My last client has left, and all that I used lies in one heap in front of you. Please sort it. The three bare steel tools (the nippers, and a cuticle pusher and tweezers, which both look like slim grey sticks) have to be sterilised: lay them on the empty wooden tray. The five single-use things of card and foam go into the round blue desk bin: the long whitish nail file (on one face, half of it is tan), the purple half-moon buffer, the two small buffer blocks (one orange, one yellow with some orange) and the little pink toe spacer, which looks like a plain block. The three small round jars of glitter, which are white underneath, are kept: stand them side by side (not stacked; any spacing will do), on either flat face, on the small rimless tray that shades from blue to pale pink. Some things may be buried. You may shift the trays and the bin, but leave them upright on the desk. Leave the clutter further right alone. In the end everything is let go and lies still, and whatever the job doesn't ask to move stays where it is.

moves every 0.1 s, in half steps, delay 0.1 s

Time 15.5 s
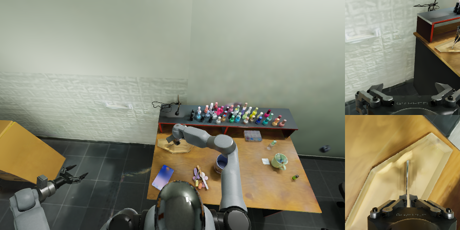C552 R494814427488597520451476584006e570703359 L357748352540557572588498452102e378720225

R498512500
R498510502
R498506500500500500517
R498502500502500500517e494492501
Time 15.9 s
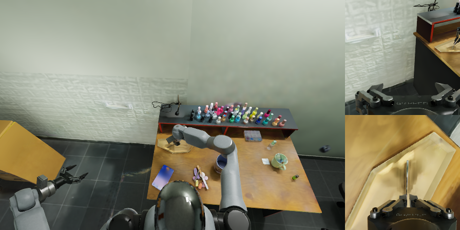C552 R494816427488597520451476584008e570704359 L357748352540557572588498452102e378720225

R498500500502500500514e494490501
hold
R496498502
hold
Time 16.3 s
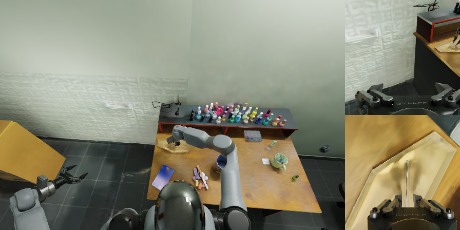C552 R494816427488597521451476584021e569703359 L357748352540557572588498452102e378720225

hold
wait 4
R500470500
R500440498
R514434482498496500500
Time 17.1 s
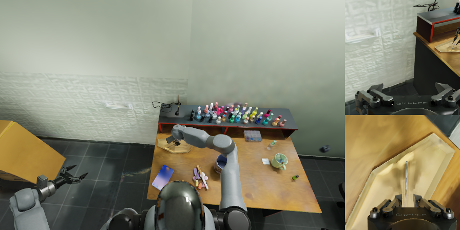C552 R494811426488597521451476584021e571700359 L357748352540557572588498452102e378720225

R530446462496490498500
R542474445494488497500
R541490441493486495500
R545502434493484495500
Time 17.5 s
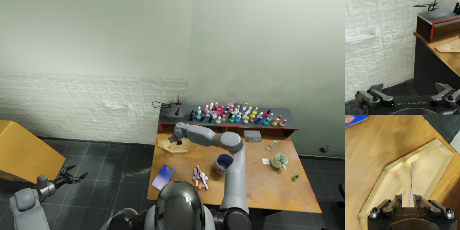C552 R500804417488598516444480580021e579692357 L357748352540557572588498452102e378720225

R543500437493484495500
R545500436493486495500
R543500439493486495500
R545500436493484495500
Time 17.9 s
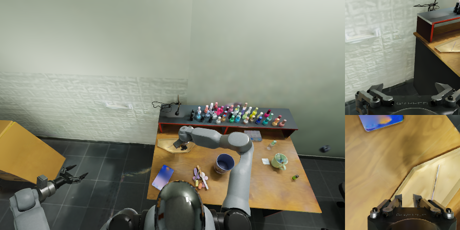C552 R508804405490599511435485575021e587688354 L357748352540557572588498452102e378720225

R543500439495484495500
R543500437495486495500
R543500435493486495500
R545500436493484495500
